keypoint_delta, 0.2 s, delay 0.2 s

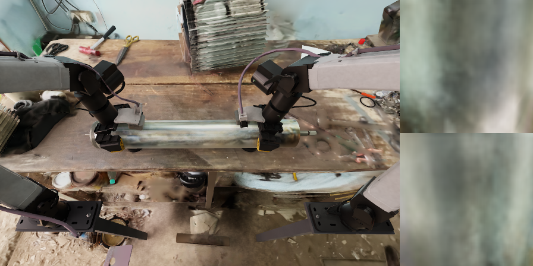R 183 502 321, -20 98 -7, 0 7 100, 91. L -250 501 320, 20 98 -8, 0 -8 -100, 91. Camera 565, -1 84 55, 100 1 0

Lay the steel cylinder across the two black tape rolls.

R501500500501501497503500506 L499499499501501500501498510
